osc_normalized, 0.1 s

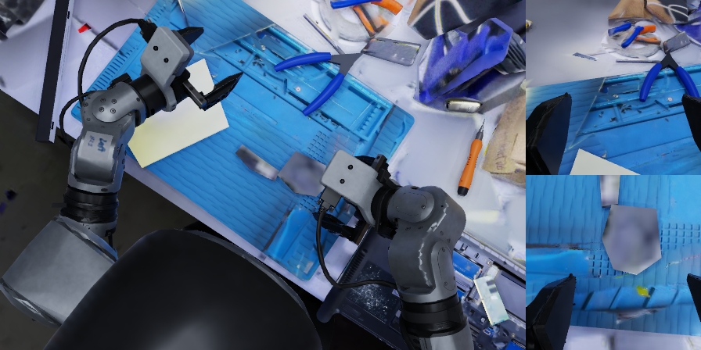R 233 -25 59, -4 57 -82, 100 5 -1, 80. L 292 210 110, 91 -27 -33, -27 -96 4, 80. Camera 104 9 752, 13 9 -99, 55 -83 0

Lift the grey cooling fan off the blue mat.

[0.003, 0.017, -0.003, -0.005, -0.003, 0.013, -1.00, 0.000, 0.000, 0.000, 0.000, 0.000, 0.000, -1.00]
